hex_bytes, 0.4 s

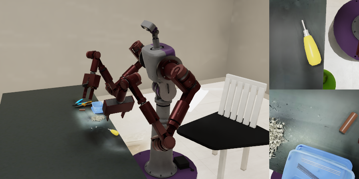R -322 708 1789, -22 89 -39, -58 20 79, 85. L -113 704 1467, -21 84 50, 92 -1 40, 83. Base. Camera 820, 0 34 94, 100 0 0

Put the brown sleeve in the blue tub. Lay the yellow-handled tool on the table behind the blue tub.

83798395A8D06822293D773B7F894C8C16D267A48E800800800
